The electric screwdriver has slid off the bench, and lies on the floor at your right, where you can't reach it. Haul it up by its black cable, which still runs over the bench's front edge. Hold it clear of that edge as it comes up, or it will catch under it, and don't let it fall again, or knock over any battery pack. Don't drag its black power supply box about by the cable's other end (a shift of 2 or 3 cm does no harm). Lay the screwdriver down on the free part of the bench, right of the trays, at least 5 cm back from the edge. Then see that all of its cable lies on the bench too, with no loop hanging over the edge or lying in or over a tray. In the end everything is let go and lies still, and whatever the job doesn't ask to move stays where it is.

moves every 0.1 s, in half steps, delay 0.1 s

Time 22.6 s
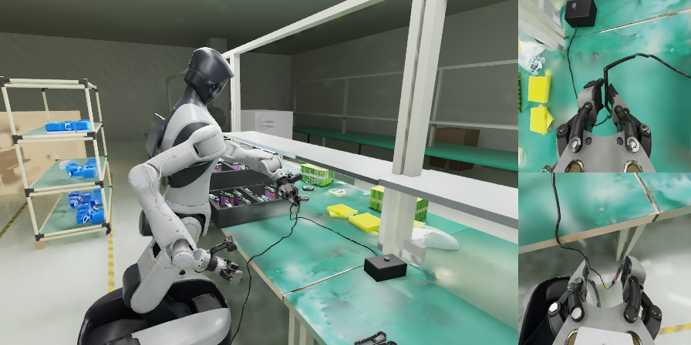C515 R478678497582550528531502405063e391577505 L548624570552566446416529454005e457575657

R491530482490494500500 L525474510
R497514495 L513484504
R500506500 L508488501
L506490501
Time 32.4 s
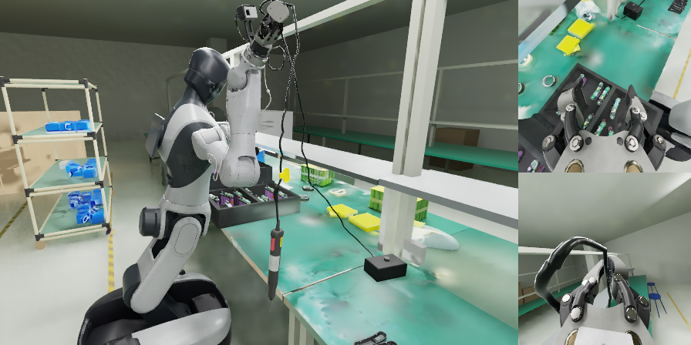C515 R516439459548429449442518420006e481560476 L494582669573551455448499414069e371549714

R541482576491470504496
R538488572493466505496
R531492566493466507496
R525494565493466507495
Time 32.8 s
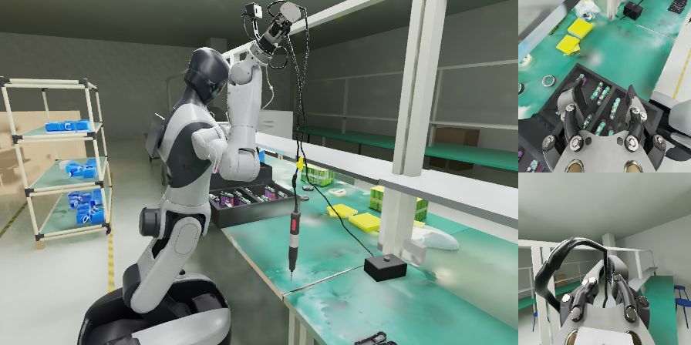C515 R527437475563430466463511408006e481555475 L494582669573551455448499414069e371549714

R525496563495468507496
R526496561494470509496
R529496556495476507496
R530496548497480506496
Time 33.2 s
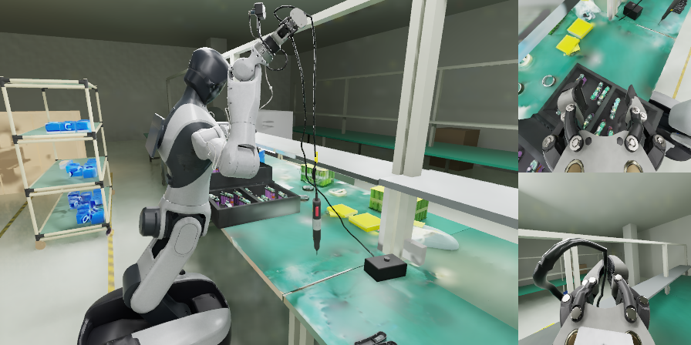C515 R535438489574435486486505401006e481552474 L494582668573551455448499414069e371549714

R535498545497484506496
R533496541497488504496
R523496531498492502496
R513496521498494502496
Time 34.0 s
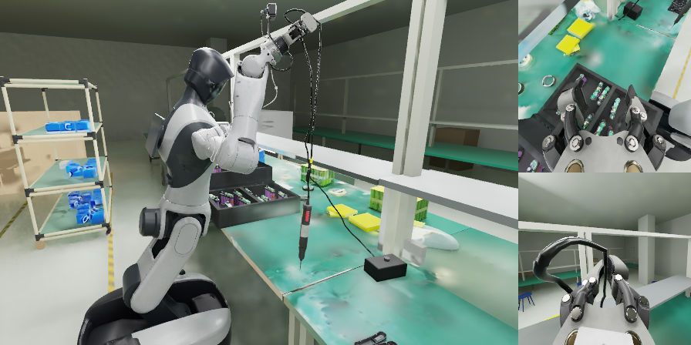C515 R544438500579439498500503400006e480547473 L494582668573551455448499414069e371549714

R494494499
R494494499
R494496499
R494496499
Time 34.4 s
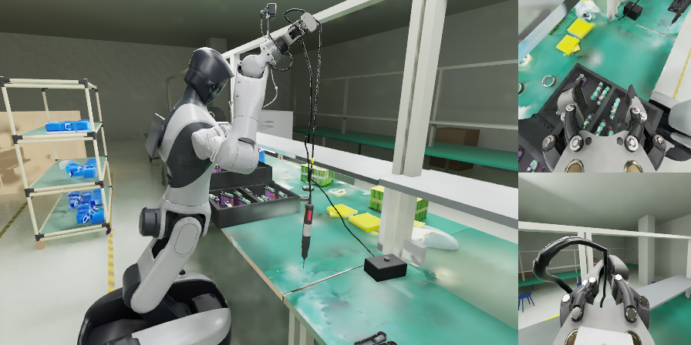C515 R544438500579439498500503400005e480547473 L494582668573551455448499414069e371549714

R496496499
R496498499
hold
hold
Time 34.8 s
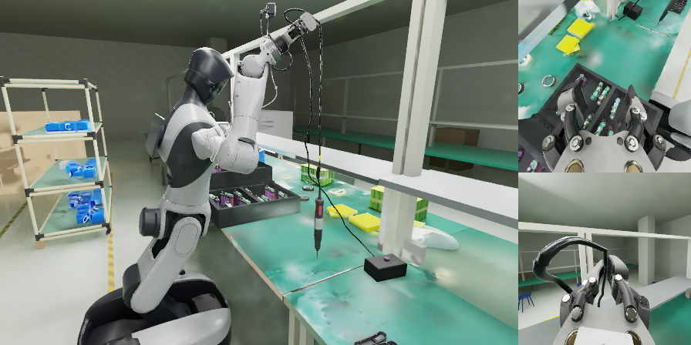C515 R543438500579439498500502400006e480547473 L494582668573551455448499414069e371549714

hold
hold
hold
hold
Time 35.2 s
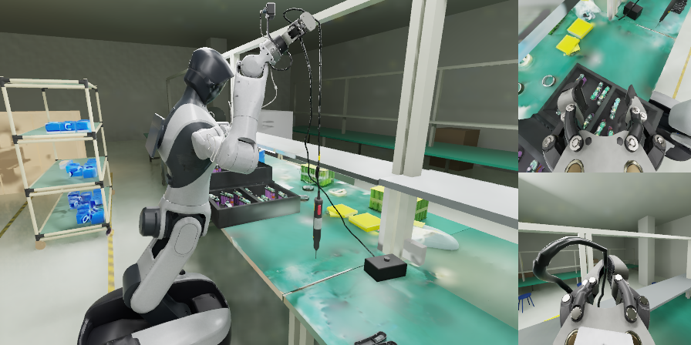C515 R543438500579438498500503400006e480547473 L494582668573551455448499414069e371549714

hold
hold
hold
hold
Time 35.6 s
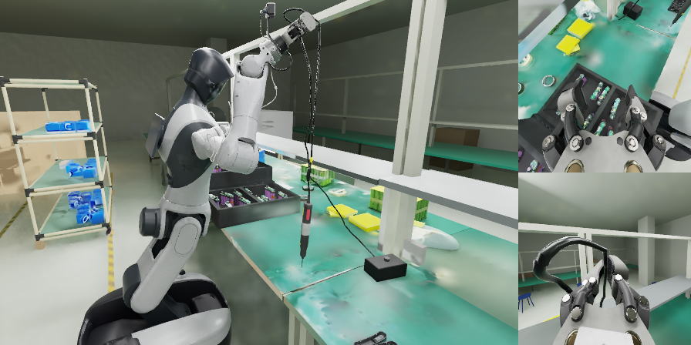C515 R543438500579438498500503400005e480547473 L494582668573551455448499414069e371549714

hold
hold
hold
hold
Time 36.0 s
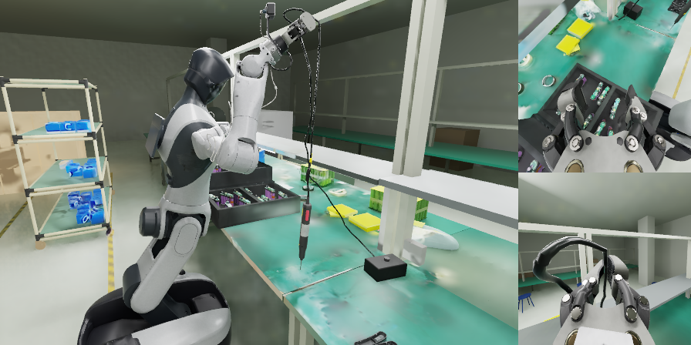C515 R543438500579438498500503400005e480547473 L494582668573551455448499414069e371549714

hold
hold
hold
hold
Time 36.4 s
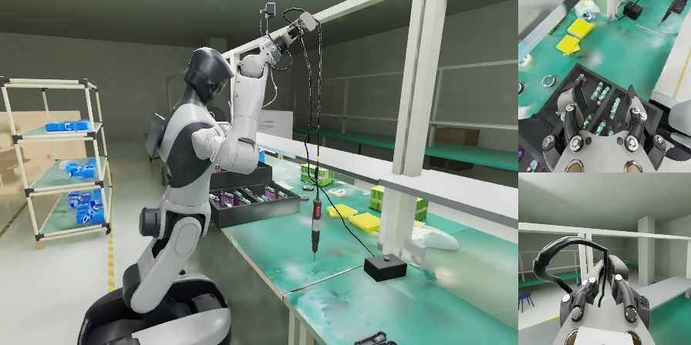C515 R543438500579438498500503400006e480547473 L494582668573551455448499414069e371549714

hold
hold
hold
hold
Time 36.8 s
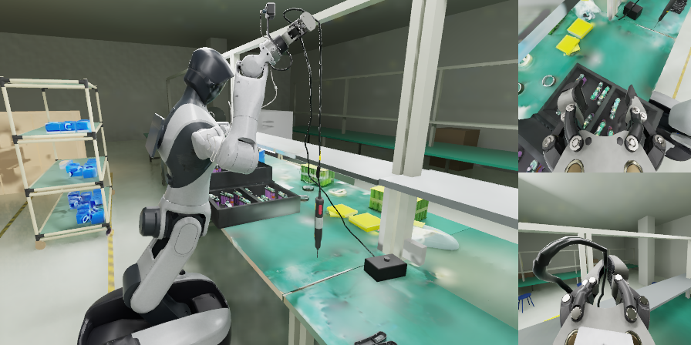C515 R543438500579438498500503400005e480547473 L494582668573551455448499414069e371549714

hold
hold
hold
hold
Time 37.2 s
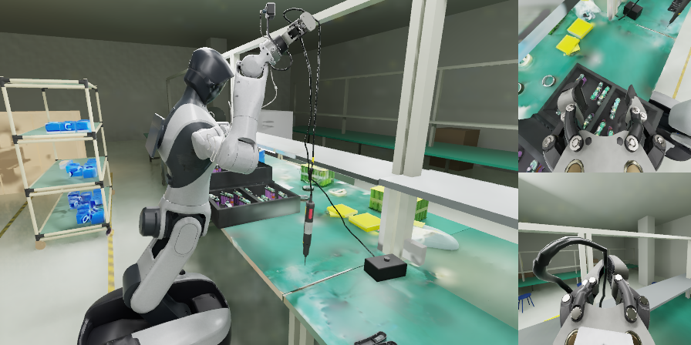C515 R543438500579438498500503400005e480548473 L494582668573551455448499414069e371549714

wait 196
R502510502
R502518502500496500496
R501542504500492500496
R501558506500488500496
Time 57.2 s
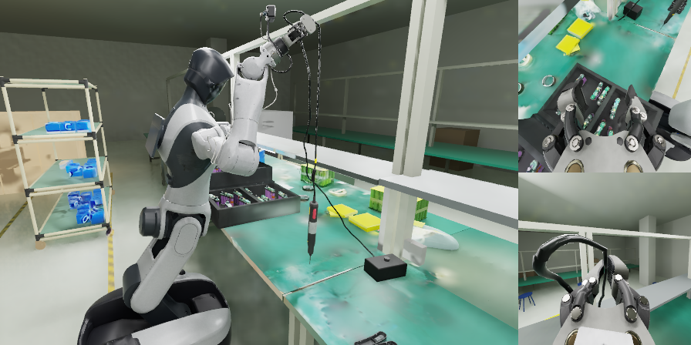C515 R543441501579438500501502400005e481551474 L494582668573551455448499414069e371549714

R500566510500484502496
R501566514501482504496
R503556531499476506496
R506546548497468508496
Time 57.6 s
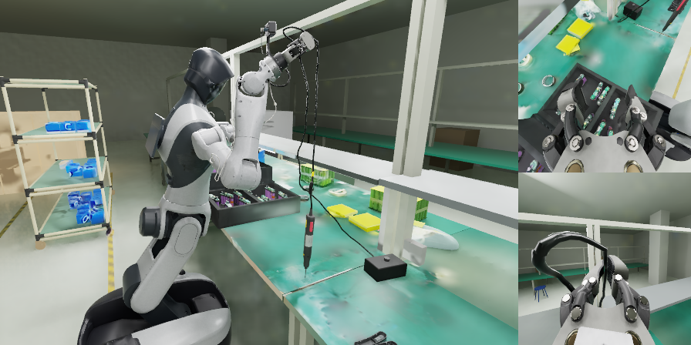C515 R544454506579440513516500401005e482565478 L494582668573551455448499414069e371549714

R509536565494462509496
R511530577492458511496
R513530584492454513496
R515532586491452515496
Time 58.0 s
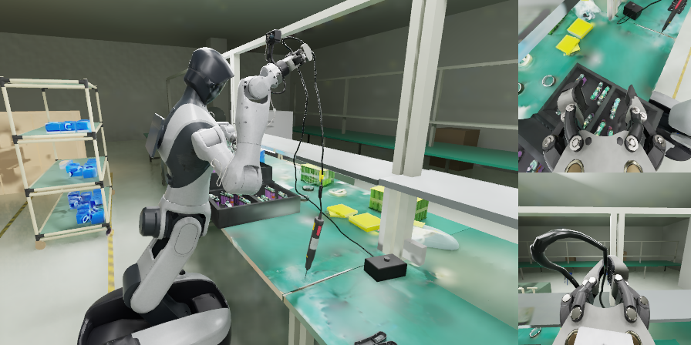C515 R545461522575447540546497411005e483568479 L494582668573551455448499414069e371549714

R515538586487452516496
R515542588485452514496
R517552586485450516496
R517558586483450517496
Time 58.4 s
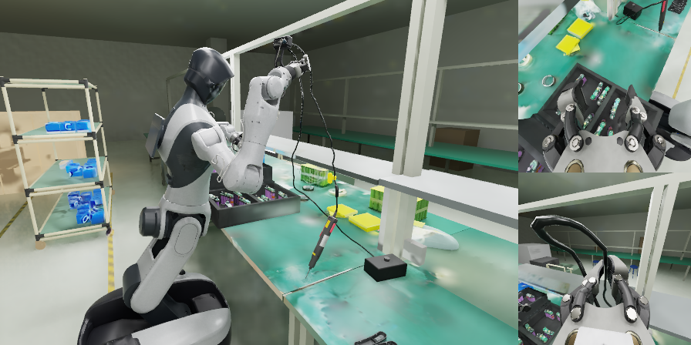C515 R547468539561458567572495431005e484566479 L494582668573551455448499414069e371549714

R516564582481454515496
R516570582479454515496
R516578580477456514496
R517586574474460512496
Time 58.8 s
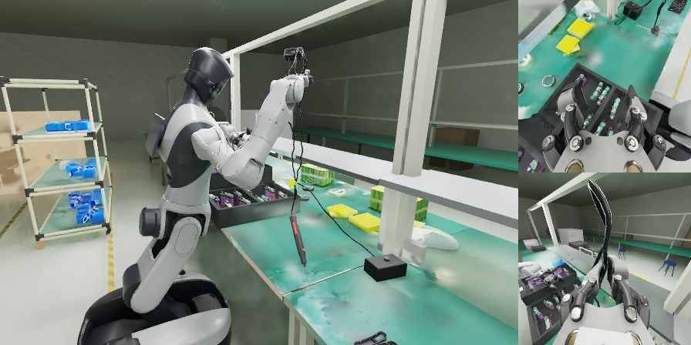C515 R549483560531476592594494466005e483556476 L494582668573551455448499414069e371549714

R516594572472464511496
R516596568472468511496
R514598559472474509496
R515600551470480509496
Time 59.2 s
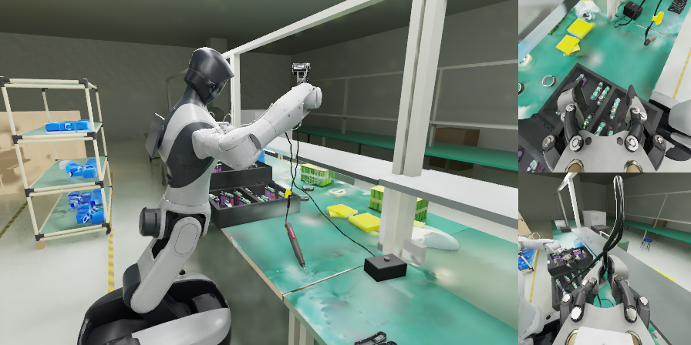C515 R549498572509492599599495490005e481540474 L494582668573551455448499414069e371549714

R511594543474486508496
R508590536477492504496
R503586529479494502496
R499582526479496502496
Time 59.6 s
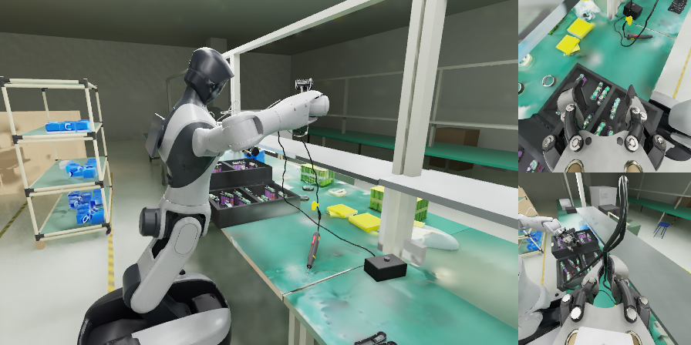C515 R551519581500512599600496501005e483528478 L494582668573551455448499414069e371549714

R498588522477500506496
R498594520476506510496e508518499
R500610514471514515496e501534492
R497618508470522521496
